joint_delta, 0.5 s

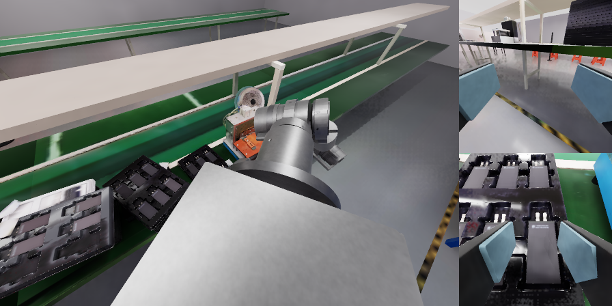R joints 66 -53 45 99 -46 -58 -74, 245 -521 50, 64 -29 -71, -41 -91 0, 47. L joints -80 -93 129 -14 -38 -88 11, 330 399 -23, 100 0 -2, 0 -100 1, 82. Torso joints 28. Base. Head -67 50. Camera 38 -57 784, 24 -60 -76, -92 -39 1

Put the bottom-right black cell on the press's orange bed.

R495506504496496508508498 B500500500
